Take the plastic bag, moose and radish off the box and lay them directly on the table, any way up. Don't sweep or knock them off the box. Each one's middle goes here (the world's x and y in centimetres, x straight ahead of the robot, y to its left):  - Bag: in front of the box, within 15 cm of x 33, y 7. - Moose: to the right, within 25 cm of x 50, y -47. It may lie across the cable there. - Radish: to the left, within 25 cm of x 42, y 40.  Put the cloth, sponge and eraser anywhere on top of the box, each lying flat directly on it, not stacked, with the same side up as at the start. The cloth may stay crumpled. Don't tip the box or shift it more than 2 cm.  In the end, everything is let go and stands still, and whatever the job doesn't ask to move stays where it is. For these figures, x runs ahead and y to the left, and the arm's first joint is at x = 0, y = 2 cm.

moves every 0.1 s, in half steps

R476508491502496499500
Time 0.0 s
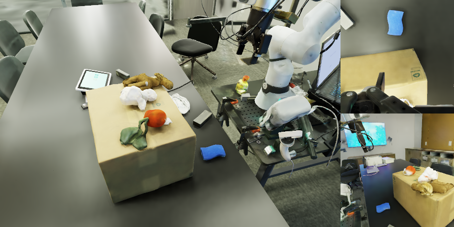C540 R567591427481598488525493403089e682532494

R450516483503490497500
R427526474503486497500
R409530469504482494500
R400528469505480491495
R396526469507480490495
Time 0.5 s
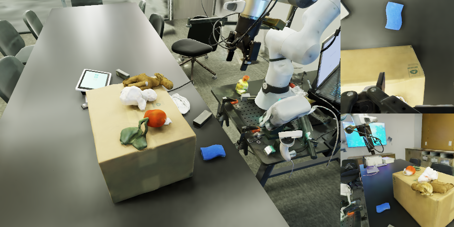C540 R556596423484598487533493406086e672525490

R393524468507480492492
R392524466507480492500
R393524468508480494493
R393524468508480494500
R391524468506480495494
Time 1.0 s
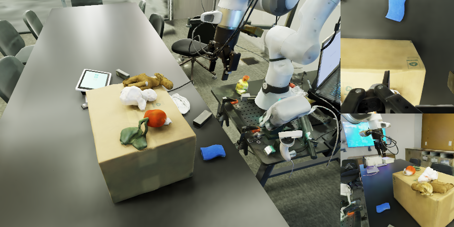C540 R541602417489599489543494410077e651517481

R391524468506480495500
R390524471506480495494
R390526471506480495500
R389526469507480497494
R389526469507480497500
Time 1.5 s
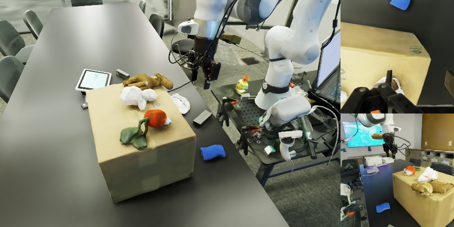C540 R526606412493599490551495414071e634515474

R389526469507480497493
R389524469507480497500
R390524471507480497494
R393524472508480494500
R395524473508480494494
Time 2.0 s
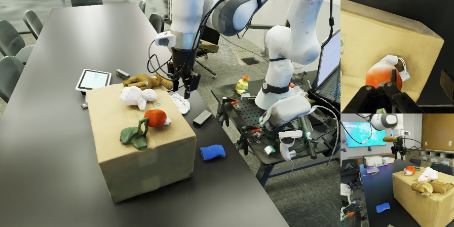C540 R508613406495600493561497421060e613519466

R395524473510480493500
R395524473508480494500
R395524473508478494500
R419516482506484495500
R424514484506486495500
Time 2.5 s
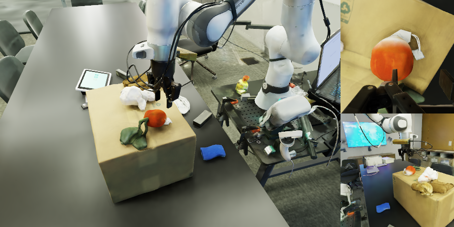C540 R493618401498600495569498428058e597527460

R432510487507486497500
R435506488507486497500
R449504490505490498500
R454504490505490498500
R461504491505492498500
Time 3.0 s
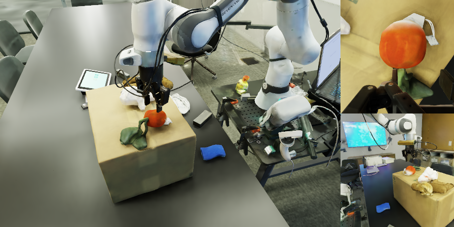C540 R484621398499600497573499432058e589533457

R464502492505492498500
R468500493505492498500
R471500494505492498500
R471500494505492498500
R473500493504492498500
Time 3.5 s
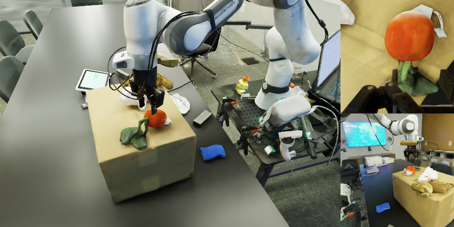C540 R480622397499600499575499434058e584538455

R473500495504494498500
R481498498504494498500
R487496500504496498500
R489496501
R492494502
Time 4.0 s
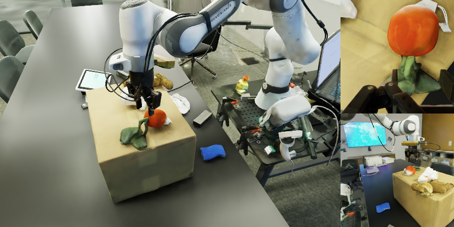C540 R478622396500600499576499435058e582540454

R495494502
R495494502
R496496502
R496498500
hold
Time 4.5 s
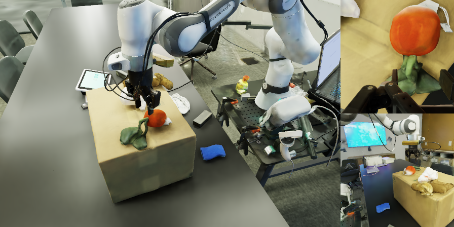C540 R477622397500600500576500435058e581541454

hold
hold
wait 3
R499524503
R495546504500498500500
R495546504
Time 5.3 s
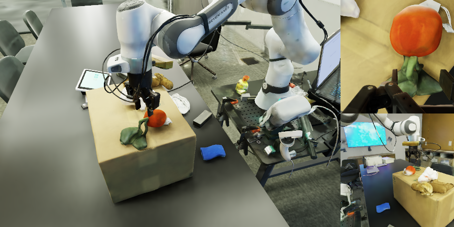C540 R477624397501600501577500436058e580542453

R495554502
R495552502
R496548502497498503500
R497542503
R499530503
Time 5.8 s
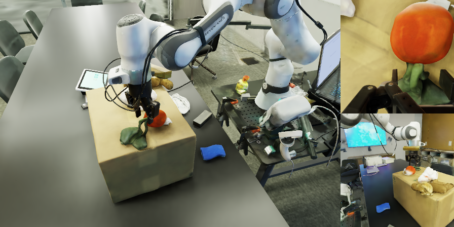C540 R477633397502600501578499437058e578544453

R499524503
R499522503
R499522503
R499524503
R499526503
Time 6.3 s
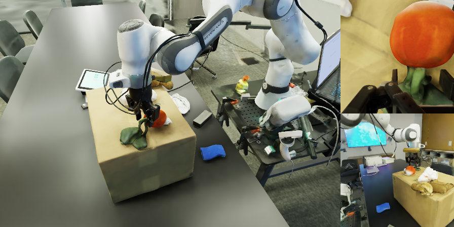C540 R477636396502600501578499437058e578545453

R499524503
R499518503
R499510503
R497506503
R499504503
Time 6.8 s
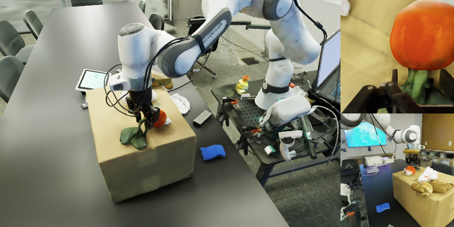C540 R476638396501600500578499437058e577545452

R500504504
R502502505
R502498505
R504494505
R506492504
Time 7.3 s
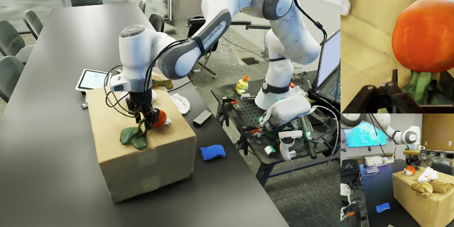C540 R476639397500600500578500437058e578545453

R505492502
R504494500
hold
hold
hold
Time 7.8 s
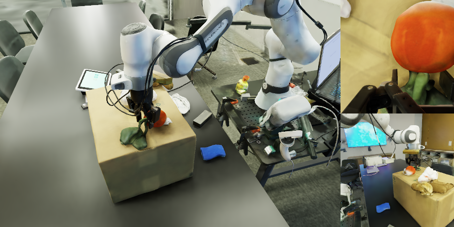C540 R477638397500600500578500437058e578544453

hold
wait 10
R497502499500500500460
R497502499500500500460
R497502499500500500460
R497502499500500500460
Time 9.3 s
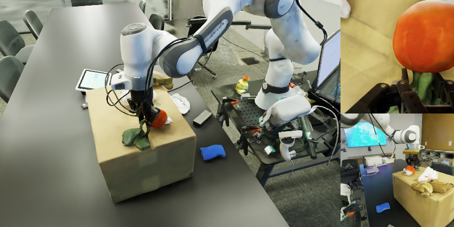C540 R477638397500600500578500437031e578544453

R497502499500500500465
R497502499500500500471
R497502499500500500471
R497502499500500500471
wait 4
R499468498
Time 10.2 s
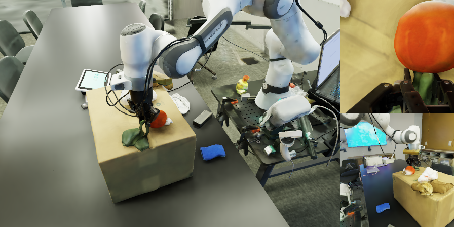C540 R476638397500600500578500437028e578544453

R501434497
R520410486
R540398477
R564408466
R580424459
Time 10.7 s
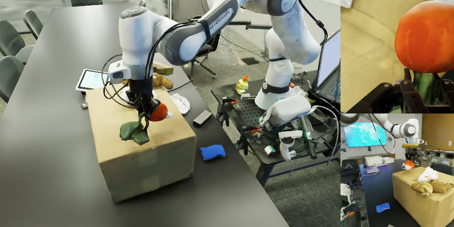C540 R477627393499600498579500438028e580542453

R591446454
R600464454505504498490
R604480459505504498490
R606486463505504498490
R605494465505506498490
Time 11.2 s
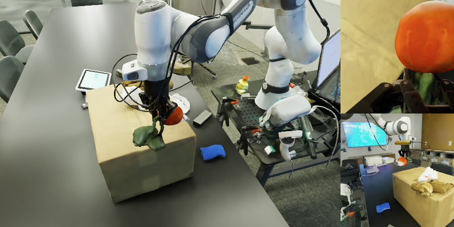C540 R492621380501600498579499439028e587537451

R604498468504506500490
R602508469503506501490
R599514470503506503490
R597524476503506503490
R596530478503506503490
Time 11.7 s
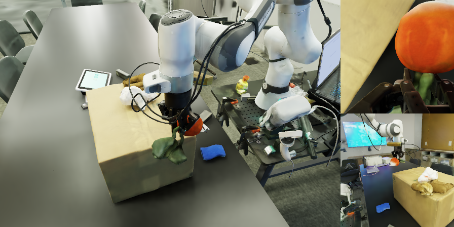C540 R507624370502600499579498439028e593534449

R592540484504504505490
R587546489504504505490
R582554496502506505490
R578560502502506504490
R574566508502506504490
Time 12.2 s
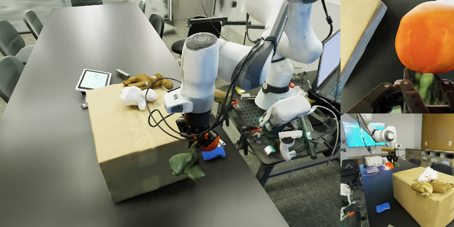C540 R521636363502600499579498439028e596533447

R569568512502506504490
R565570517502504505490
R562572520504504505490
R556576523504504505490
R552580522502506504490
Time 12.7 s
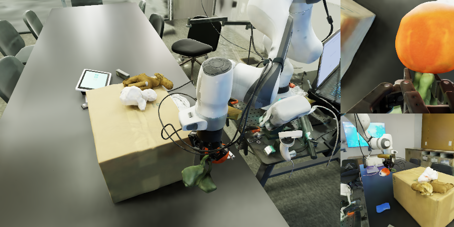C540 R530650363502600500579498439027e597533446

R548584522502506504490
R544588524502506504490
R540590526502504504490
R537592527
R533592529502504504490
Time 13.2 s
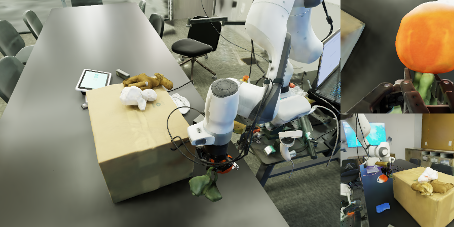C540 R537667365501600499579498439027e595536443

R529592531503506503490
R527590530503506503490
R523590531503506503490
R520592528502504504490
R518590529502504504490
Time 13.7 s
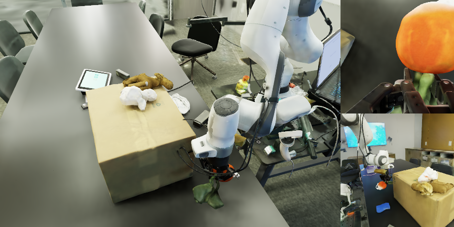C540 R541685368502600499579498439027e591542439

R512566525502504504490
R507556521502506504490
R504546518502506505490
R503542516502504505490
R502538514504504505490
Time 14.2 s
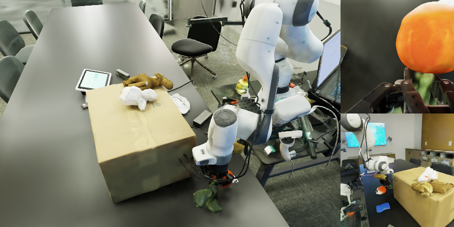C540 R543696370502600499579498439027e587547436

R501526513503504503490
R499522512502504504490
R495518509502504504490
R495518509502504505490
R496518511502504505490
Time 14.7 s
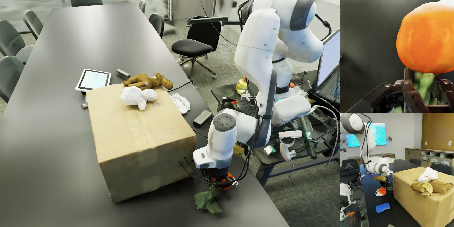C540 R543700370502600499579498439027e586550434

R496518511502504505490
R498518510503504503490
R495514509503504503490
R495508509502504504490
R495504509502504504490
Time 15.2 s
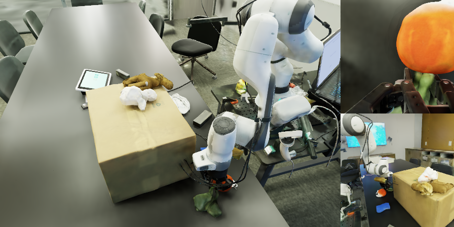C540 R544703370502600499579498439027e585552433

R496500511502504505523
R496498511504504505523
R496498511504504505523
R498498510503504503516
R501496506501502502506
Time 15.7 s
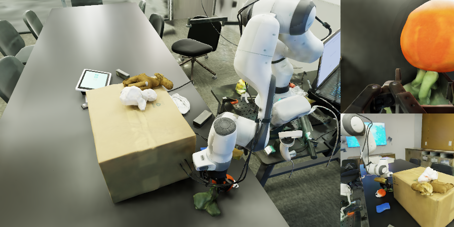C540 R543704371501600500578500437050e586552432

R501496506
R501496506
R502496505
R504496505
R504496505
R504496505
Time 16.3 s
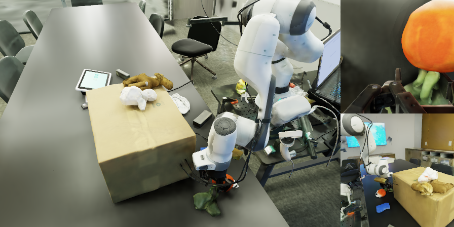C540 R543704371500600500578500437050e586552432

R503494503
R503494503
R501496502
hold
hold
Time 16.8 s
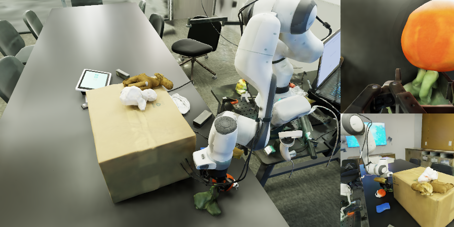C540 R543703371500600500578500437050e586552433

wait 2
R500466500
R500430500
R511390510500508500500
R527362525501516497500
R544370548503522497509
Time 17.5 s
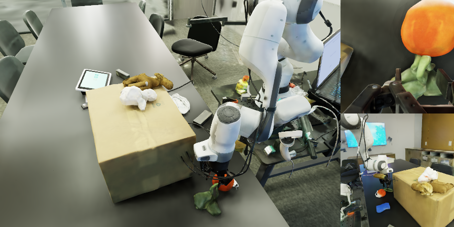C540 R542690371498600499576501435050e591543437

R557388566502522495509
R559424585502522495515
R555450596502520495507
R545476603502520495513
R537490600500520496506
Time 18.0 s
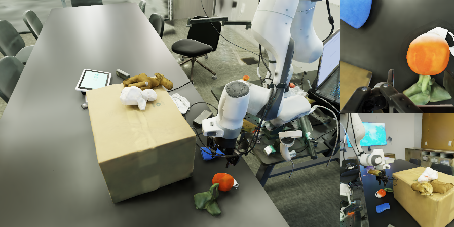C540 R550678386499600502568502426070e601530447

R526504596497520497512
R520514592497520497507
R512524589497520499513
R506530585497520499509
R502538581496520500506
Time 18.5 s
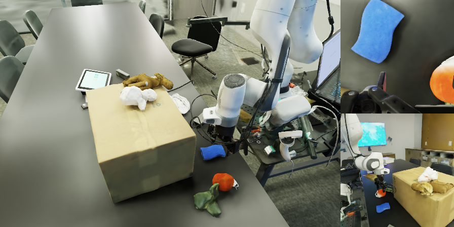C540 R553682403500600502560501420086e603527452

R497542576496520500500
R496532550496514500500
R493536543497512499500
R490538535497510499500
R487542534497510499500
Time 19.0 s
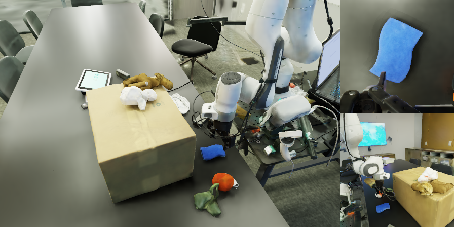C540 R554687415500600501552501414085e600528454

R487536524497508499500
R485536520497506499500
R485532516497506499500
R484530514
R486528513498504501500
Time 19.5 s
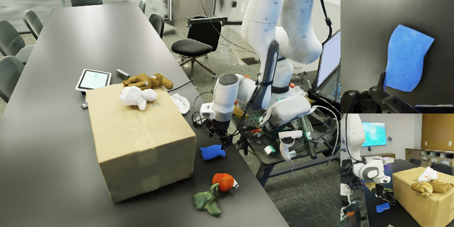C540 R554692421500600501548501412085e597530453

R486528513
R486526513500504500500
R487526510
R486524508
R486522504
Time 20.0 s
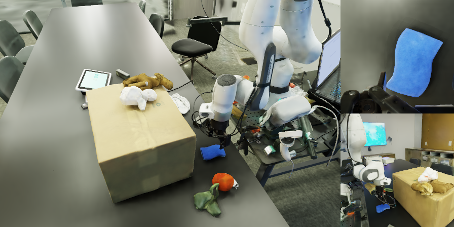C540 R553694424500600501546501411085e595531453

R487518500
R488516497
R488512497
R487512495
R487512495
R488512497
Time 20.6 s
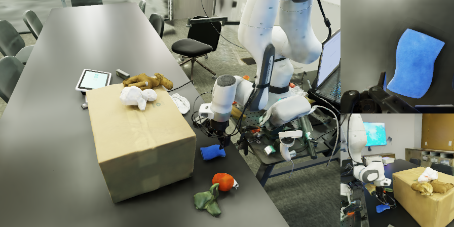C540 R553695424500600501545501411085e594532453

R489510496
R491508495
R496504495
hold
hold
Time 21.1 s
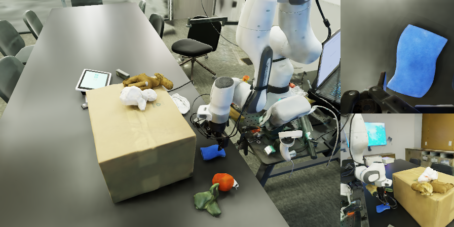C540 R551697424500600501546501411085e592533452

R502496499
R503496501
R503496501
R503496501
R503496501
R503496501
R503496501
R501496502
R501496502
R501496502
R501496502
R501496502
R501496502
R503516501500506500500
R503532501499510498500
R503536501499510498500
R502546499498508501500
R500552496498508501500
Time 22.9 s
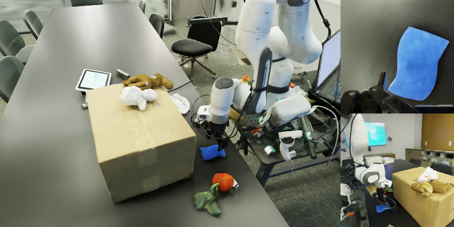C540 R552698424500600500544500410085e591534451

R500554496500508500500
R499550494499508498500
R496544491499506498500
R491540489
R491540489
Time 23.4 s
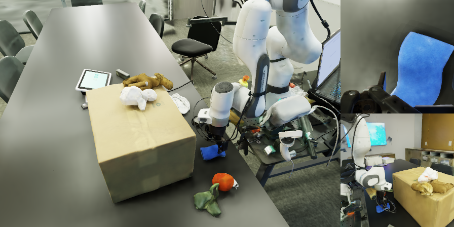C540 R553704425500600500542500409085e587538449

R493540490
R493540490
R494534492
R494530492
R494524492
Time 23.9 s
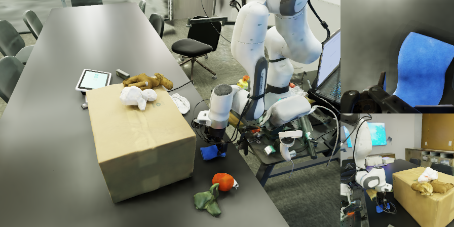C540 R553706425501600500542500409085e585541447

R494522492
R494520492
R494520492
R495520494
R498516495
R498510496
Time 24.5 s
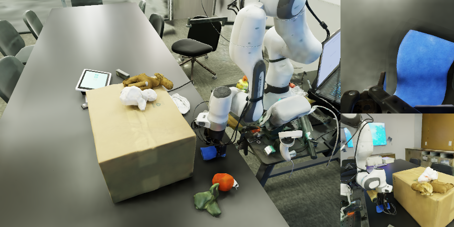C540 R552709424501600500540500408085e584543447

R501502497
R501498497
R501494497
R502494499
R502494499
R502494499
R502494499
R502494499
R503494501
R501494502
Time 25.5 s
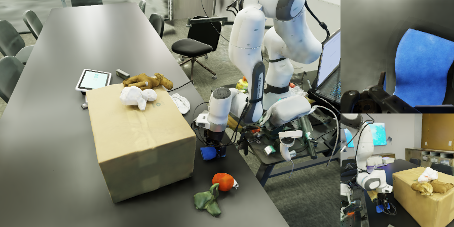C540 R552710424501600500540500409085e583543446

R501494502
R501496502
R503496503
R504498505
R504498505
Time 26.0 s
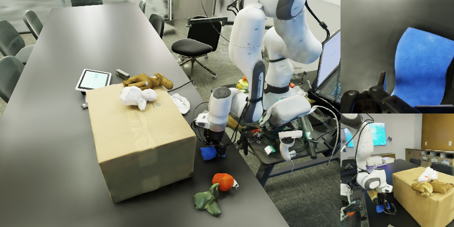C540 R551709423500600500540500409085e583543446

R503498503
hold
hold
hold
hold
R501502502500500500460
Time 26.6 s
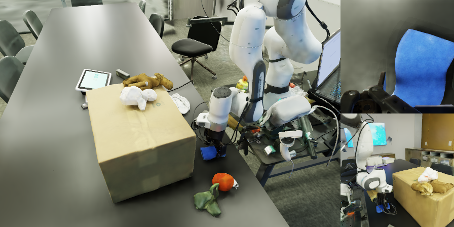C540 R552709424500600500540500409084e584543446

R501502502500500500460
R500502500500500500460
R498500501500500500460
R498500501500500500460
R498500501500500500460
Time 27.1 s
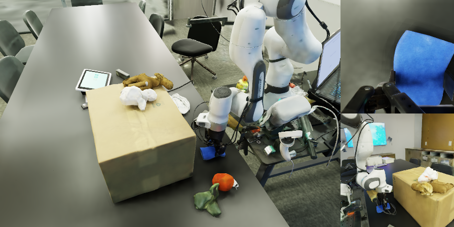C540 R552709424500600500540500409062e584543447

R498500501500500500460
R498500501500500500460
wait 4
R499468498
R499434498
R497390499
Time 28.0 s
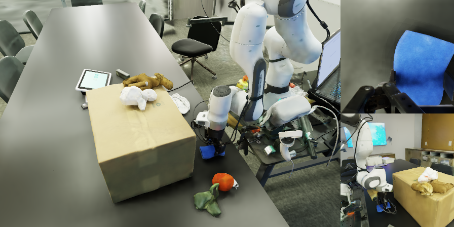C540 R551706423500600500540500408062e586540448

R496354502
R494332505
R493324508
R488324508
R487330506
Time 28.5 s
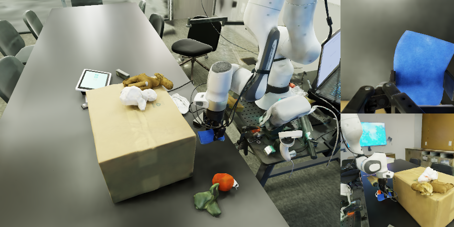C540 R547681423500600501539500408062e603524460

R482336499
R477342493
R465346485
R452350478
R437360472495496498490
